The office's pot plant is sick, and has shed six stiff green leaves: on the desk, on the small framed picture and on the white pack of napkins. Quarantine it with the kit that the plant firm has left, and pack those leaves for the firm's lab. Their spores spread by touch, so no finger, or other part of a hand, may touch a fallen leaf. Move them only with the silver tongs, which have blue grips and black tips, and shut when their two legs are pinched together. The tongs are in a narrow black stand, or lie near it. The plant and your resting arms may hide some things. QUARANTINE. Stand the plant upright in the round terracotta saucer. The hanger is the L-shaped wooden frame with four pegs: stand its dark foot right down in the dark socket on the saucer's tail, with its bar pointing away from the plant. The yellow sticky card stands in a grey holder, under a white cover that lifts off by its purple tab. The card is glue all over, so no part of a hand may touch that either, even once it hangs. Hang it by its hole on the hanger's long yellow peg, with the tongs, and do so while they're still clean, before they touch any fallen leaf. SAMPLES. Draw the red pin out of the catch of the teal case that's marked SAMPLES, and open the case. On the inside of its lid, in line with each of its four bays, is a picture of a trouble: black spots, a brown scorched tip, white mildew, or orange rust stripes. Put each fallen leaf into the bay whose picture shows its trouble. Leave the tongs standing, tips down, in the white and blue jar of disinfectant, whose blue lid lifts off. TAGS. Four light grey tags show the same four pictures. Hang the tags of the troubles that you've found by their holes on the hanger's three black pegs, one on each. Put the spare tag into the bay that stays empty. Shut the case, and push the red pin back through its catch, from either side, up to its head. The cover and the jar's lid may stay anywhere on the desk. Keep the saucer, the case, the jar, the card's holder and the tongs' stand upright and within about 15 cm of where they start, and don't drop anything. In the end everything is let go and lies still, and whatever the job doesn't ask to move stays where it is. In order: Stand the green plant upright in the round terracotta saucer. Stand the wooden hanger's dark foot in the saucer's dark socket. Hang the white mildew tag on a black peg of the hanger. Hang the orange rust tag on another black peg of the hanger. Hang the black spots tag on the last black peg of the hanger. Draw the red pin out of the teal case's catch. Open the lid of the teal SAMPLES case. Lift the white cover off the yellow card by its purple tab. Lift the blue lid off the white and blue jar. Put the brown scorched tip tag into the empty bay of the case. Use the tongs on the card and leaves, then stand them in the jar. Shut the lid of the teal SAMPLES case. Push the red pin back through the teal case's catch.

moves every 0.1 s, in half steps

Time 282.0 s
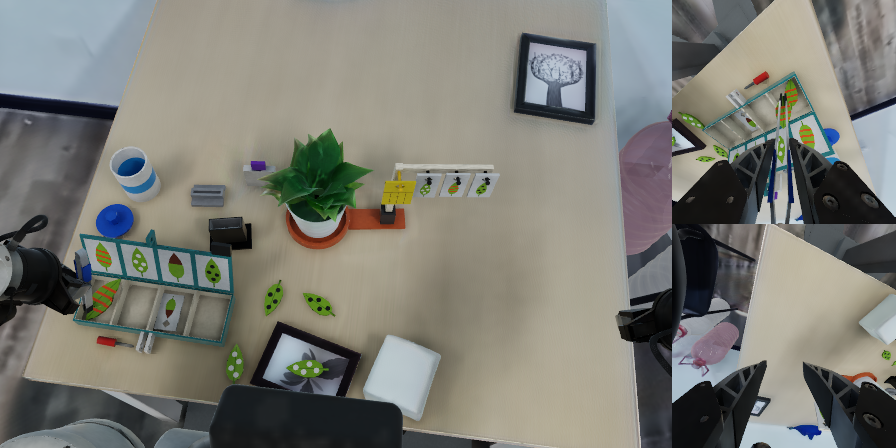C564 R602695311492594533402499478043e601599219 L403716329523593527422501563018e376642234

L490504501500494498490e500488498
L488502501500494498490e498484498
L490504499
L494506501500496500490
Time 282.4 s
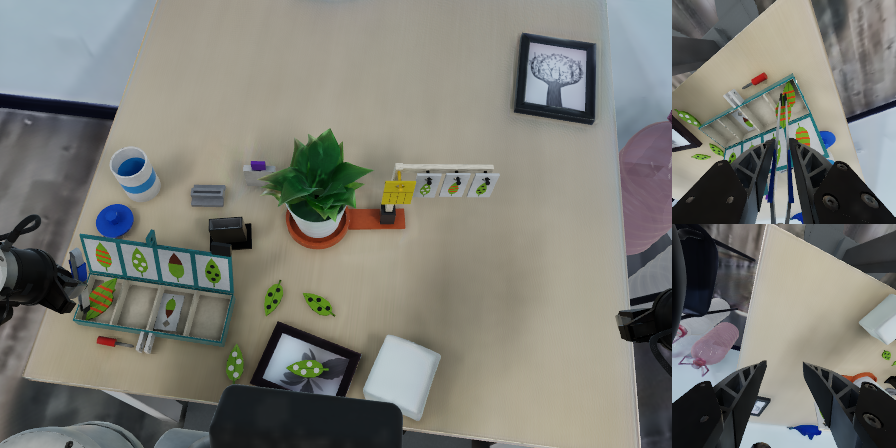C564 R602695311492594533402499478043e601599219 L401716329523593528420502560018e375641234

L496508502
L496510500
L496510500e498486502
L496510500500498500490e498484504
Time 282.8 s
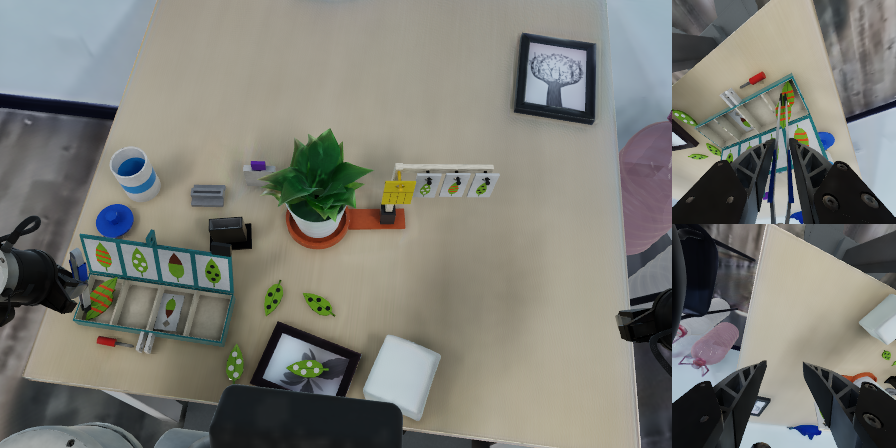C564 R602695311492594533402499478043e601599219 L401717329523593529419502559018e375640234

L494510499
L496510498500498500490
L498508500
L498504498
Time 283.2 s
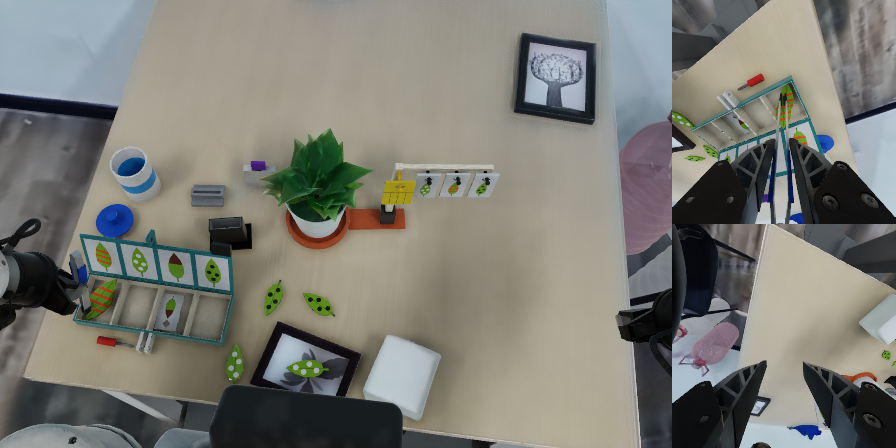C564 R602695311492594533402499478043e601599219 L400719329523593529419502558018e375639234

hold
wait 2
L498512500
L496522498
L498518498
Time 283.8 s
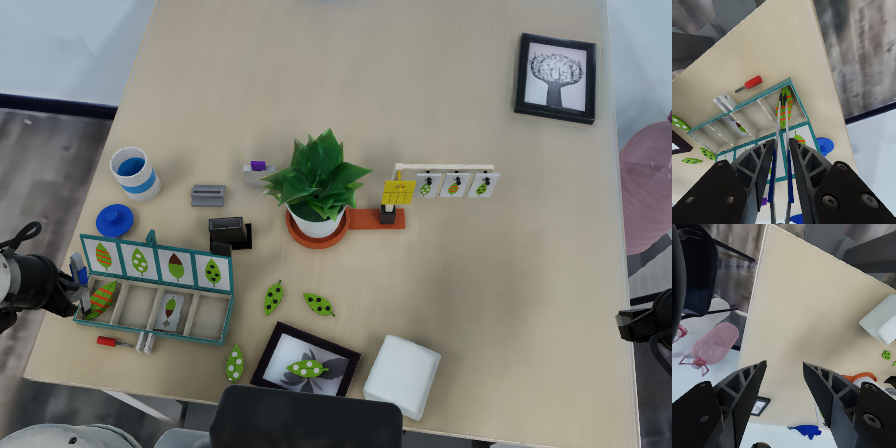C564 R602695311492594533402499478043e601599219 L399721329523593529418501558018e375639235

L500514500
L502514500
L502514498e497486508
L502510500e497484508
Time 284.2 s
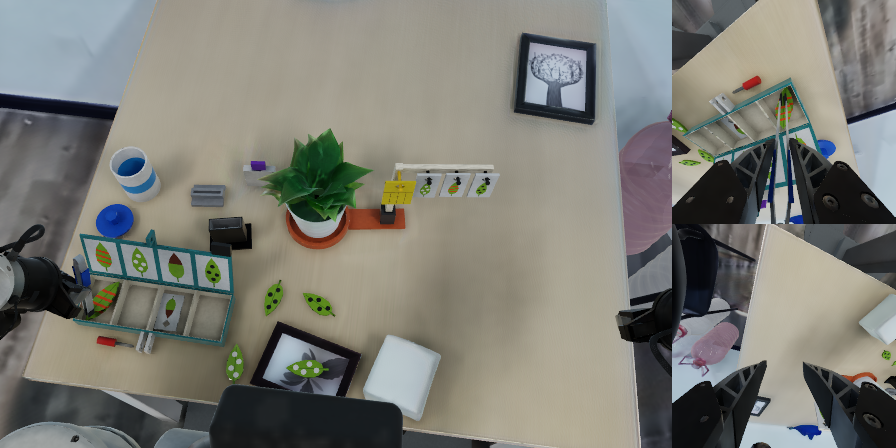C564 R602695311492594533402499478043e601599219 L399724329523593530418502558018e375639236

L500508498
L500506498
L500502500500500500514
hold
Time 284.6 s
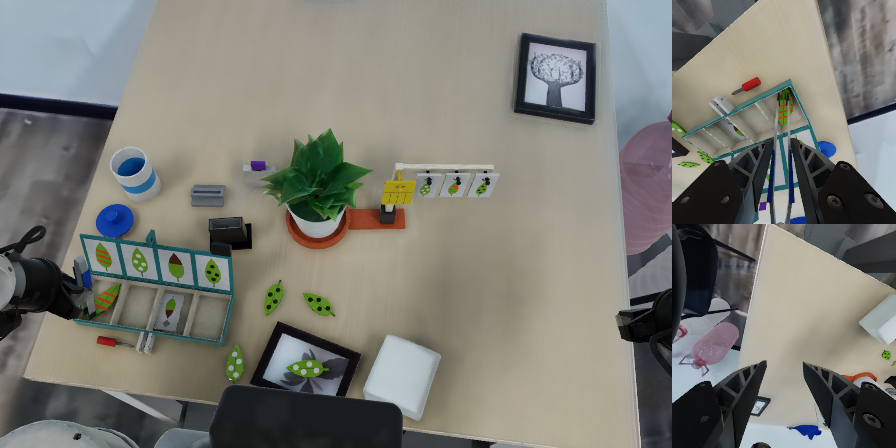C564 R602695311492594533402499478043e601599219 L399724329523593530418501558025e375638236

hold
L500502498500500500491
L500502498500500500490
L500502498500500500493
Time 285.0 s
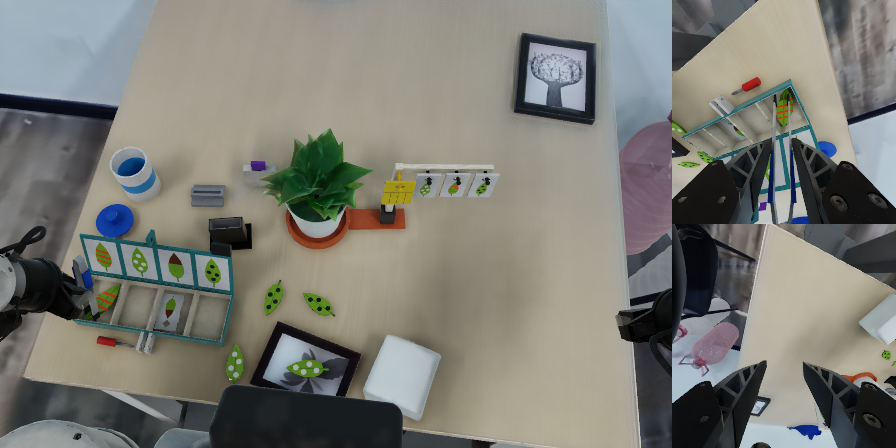C564 R602695311492594533402499478043e601599219 L399724329523593530418501558023e375638236

hold
hold
hold
L500488500
L500476500
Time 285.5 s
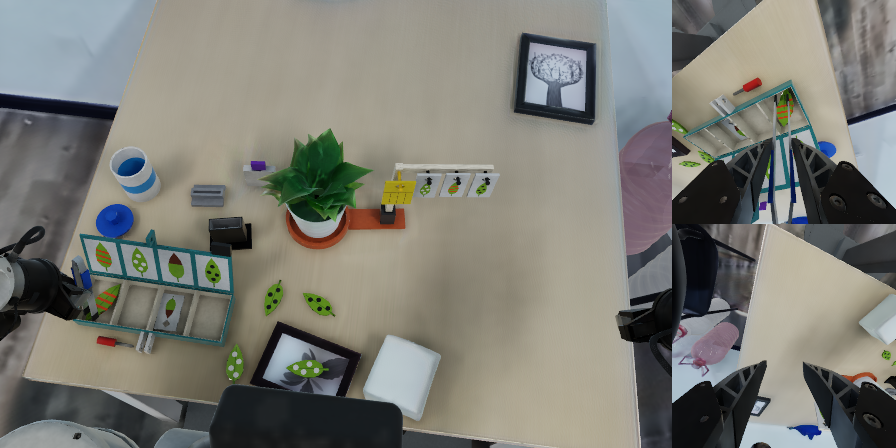C564 R602695311492594533402499478043e601599219 L399723329523593529418502558023e375637236

L500470502
L500470502
L500470502e500480498
L500470502e500478500
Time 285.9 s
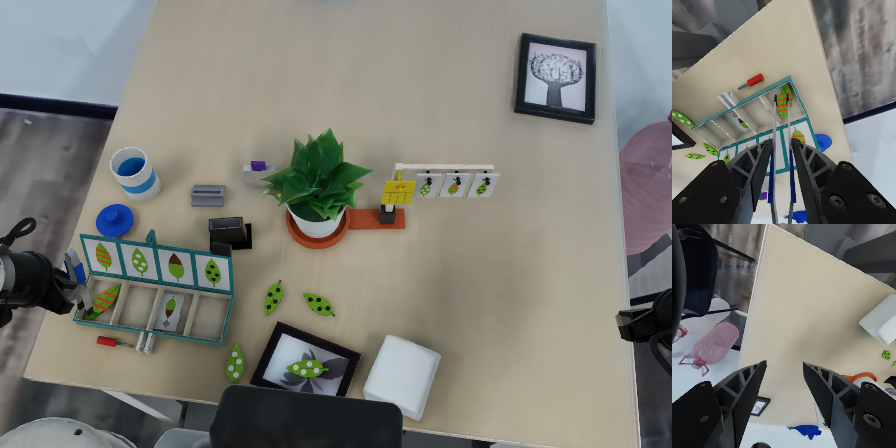C564 R602695311492594533402499478043e601599219 L399717329523593530418502558023e375636235

L500484500
L502494500
hold
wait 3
L512500495500504498500
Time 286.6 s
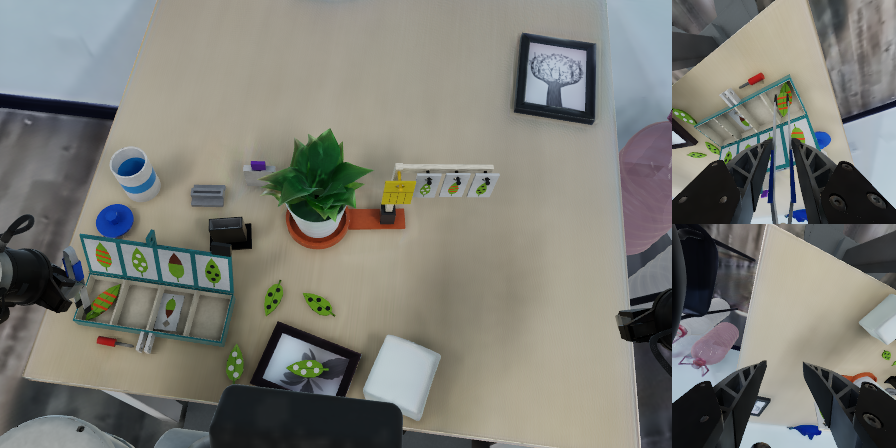C564 R602695311492594533402499478043e601599219 L400716329523593530419502558023e375635235

L523498492500508496500
L529498492501512494500
L527500492501512494500
L516502495500506498500
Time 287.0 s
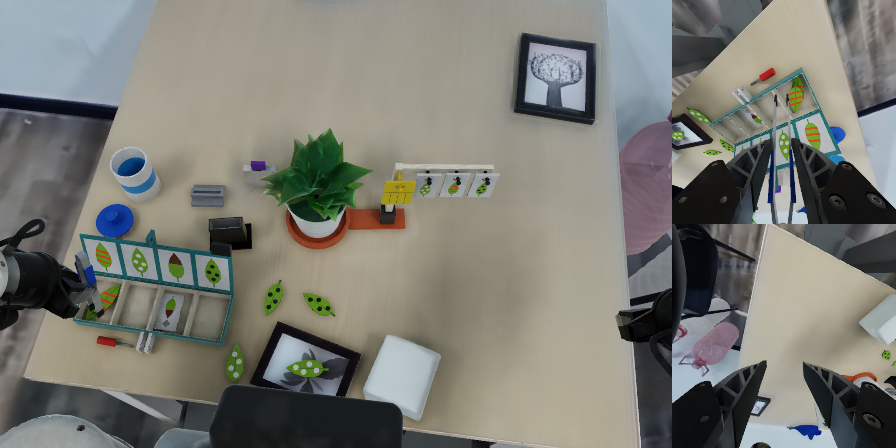C564 R602695311492594533402499478043e601599219 L405715327529592528423505564023e375634234

L516502495502506498500e498486504
L524500494502510496500e498484504
L527500490500512496500
L529500492501512494500
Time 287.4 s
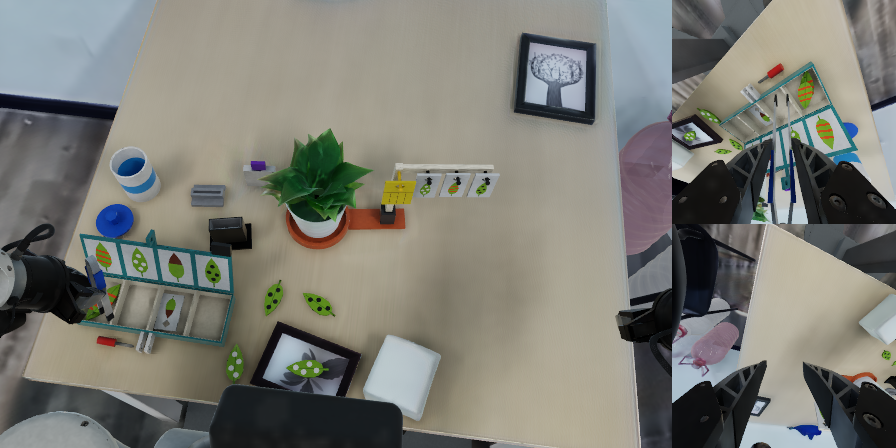C564 R602695311492594533402499478043e601599219 L410715326533590527427507568023e375632235

L526500494502510496500
L525502492502510496500
L530500494501512494500
L529502492501512494500
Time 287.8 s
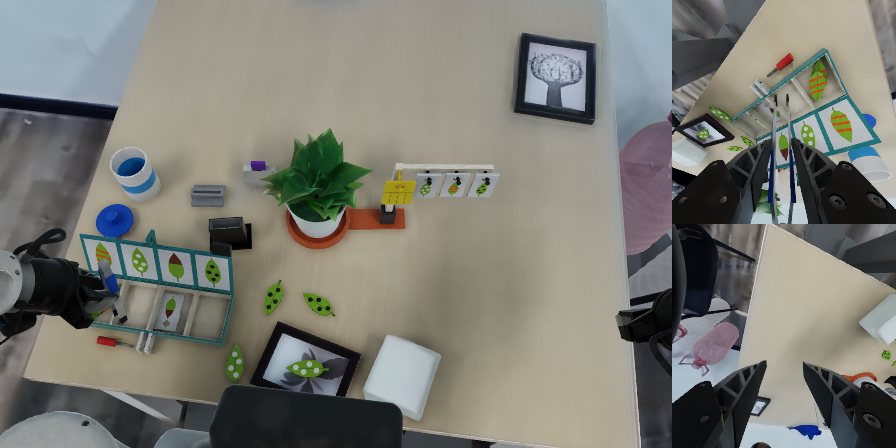C564 R602695311492594533402499478043e601599219 L415715325539589525433508574023e375632235

L529502492502510496500
L525502492502508496500
L528500494504510496500e499488508
L527500492502512496500e499488510
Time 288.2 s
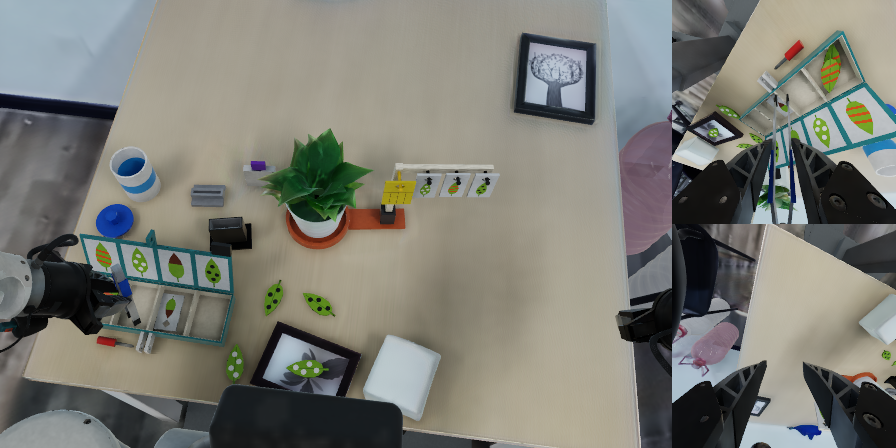C564 R602695311492594533402499478043e601599219 L420715323543587524438509578023e375631236

L529502490501512494500
L530500494503510494500
L525502492502510496500
L527502492502510496500
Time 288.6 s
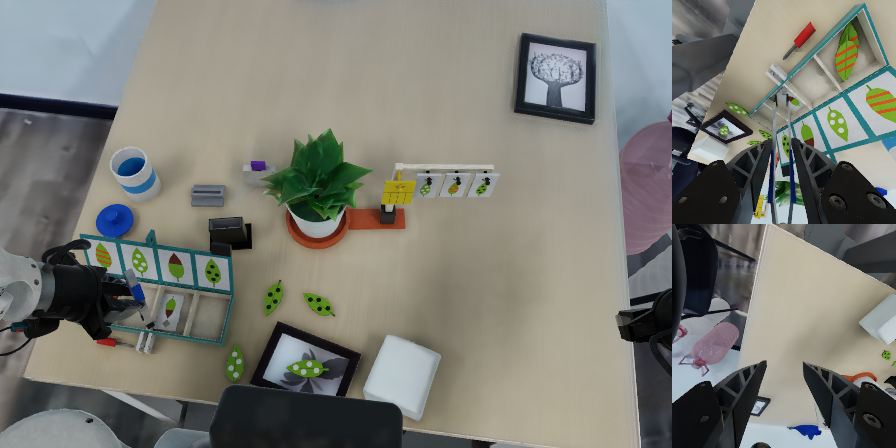C564 R602695311492594533402499478043e601599219 L426715321548585522444510582023e374631237

L529502492502510496500
L529502492502510496500
L530500494504510496500
L526500494504510496500
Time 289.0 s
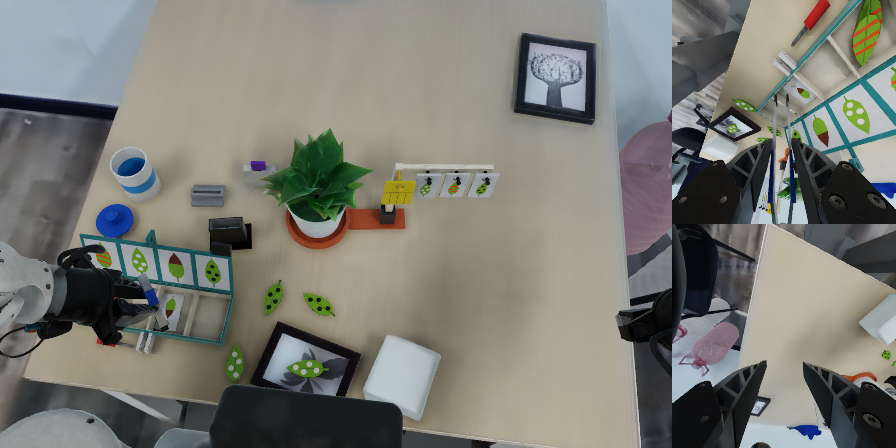C564 R602695311492594533402499478043e601599219 L431715320553583520450511586023e374631238

L527502492502510496500
L529502492502510496500
L531502491503510494500e497492514
L529502492504510496500e497490514
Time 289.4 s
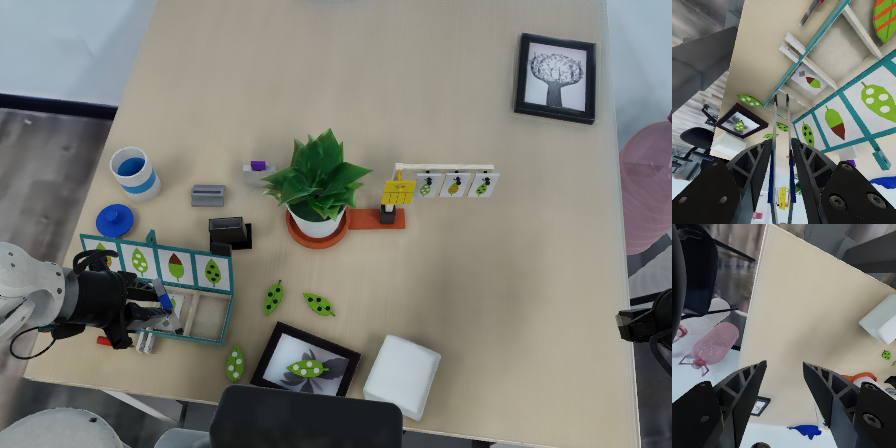C564 R602695311492594533402499478043e601599219 L437715318557580518456511589023e374631240

L525502490502508496500
L526500494502508496500
L528500494502508496500
L531500491504510496500
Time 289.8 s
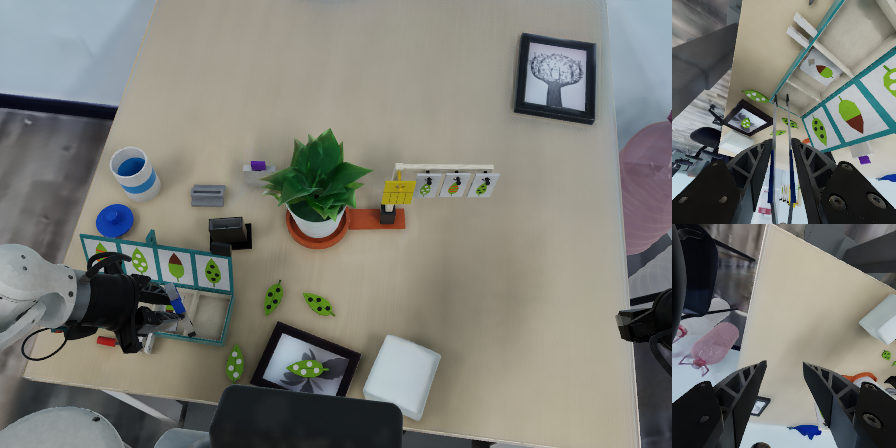C564 R602695311492594533402499478043e601599219 L442714317560578516461511592023e374630242

L531502491504510496500
L525502492502508496500
L525502492502508496500
L527502492504510496500
